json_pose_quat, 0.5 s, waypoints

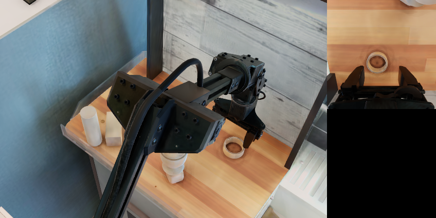R 411 47 51, -1 -1 -100, -2 100 -1, 56. Camera 4 -131 659, 47 40 -79, 65 -76 0
{"arm": {"position": [0.411, 0.047, 0.051], "rotation": [0.004, 0.010, -1.000, 0.003], "gripper": 0.056}}

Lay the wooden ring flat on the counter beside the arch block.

{"arm": {"position": [0.410, 0.038, 0.035], "rotation": [0.003, 0.011, -1.000, 0.002]}}
